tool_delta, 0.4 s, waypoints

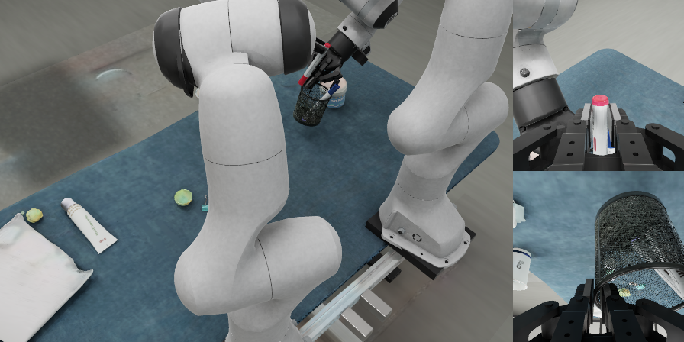R 154 800 1083, -65 68 -34, 52 8 -85, 7. L 159 645 1027, 85 53 7, 1 11 -99, 14. Camera 963, 0 74 68, 100 0 0

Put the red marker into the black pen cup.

R500500500500500500493 L505488505510516486486
